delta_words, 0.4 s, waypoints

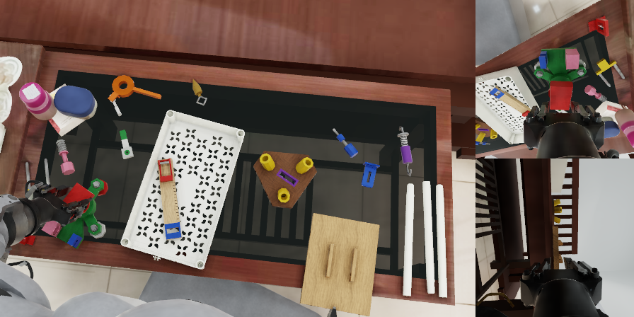R 204 1185 10, 18 -2 98, 0 -100 -2, 27. L -331 1089 247, 28 86 43, -85 2 52, 44. Camera 1193, 0 96 29, 100 0 0

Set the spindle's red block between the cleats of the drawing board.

R left 2 up 30 near 23 tipaway 0 open 1 L right 2 up 22 near 3 tipaway 0 close 44
